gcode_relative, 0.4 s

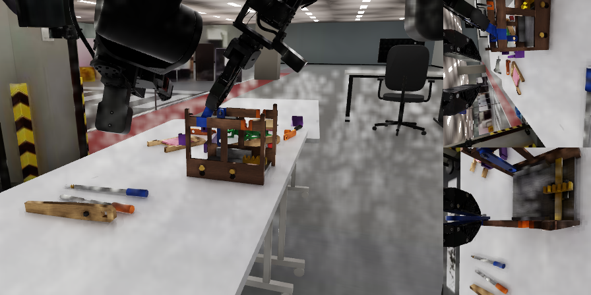R 434 23 189, 53 -3 -85, 4 100 -1, 6. L 533 136 224, 21 -88 -43, 98 18 11, 37. Camera 174 842 318, 27 -92 -27, -96 -28 0

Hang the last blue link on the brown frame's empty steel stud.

T1 G91 G1 X-4.9 Y0.1 Z-3.6 A-0.3 B-6.8 C0.0 S0.0
T2 G91 G1 X0.0 Y0.0 Z0.0 A0.0 B0.0 C0.0 S37.4
